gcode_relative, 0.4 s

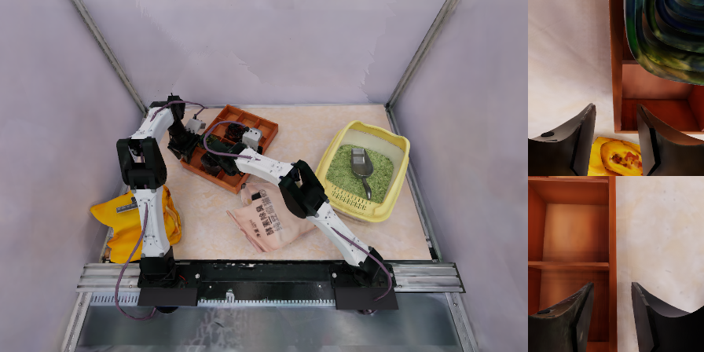R 436 39 48, 73 -41 -54, -48 -88 1, 39. L 453 325 42, 5 -4 -100, -48 -87 1, 39. Camera -117 -26 874, 50 3 -87, 0 -100 -4

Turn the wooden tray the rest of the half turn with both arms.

T1 G91 G1 X-0.6 Y-0.6 Z-2.0 A-0.2 B0.2 C0.3 S0.0
T2 G91 G1 X0.9 Y0.2 Z3.0 A0.0 B-0.5 C0.0 S0.0
